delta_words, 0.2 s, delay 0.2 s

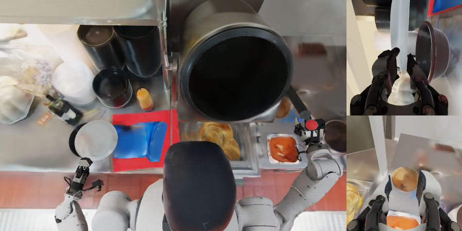R 590 948 322, -7 22 97, 98 -15 11, 43. L -429 1137 155, 27 2 96, 1 100 -2, 12. Camera 1256, 0 94 33, 100 -1 0

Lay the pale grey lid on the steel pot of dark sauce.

R left 18 down 28 away 16 tipaway 4 cw 5 tipright 2 close 3 L right 51 up 22 away 5 tipaway 2 cw 6 close 12
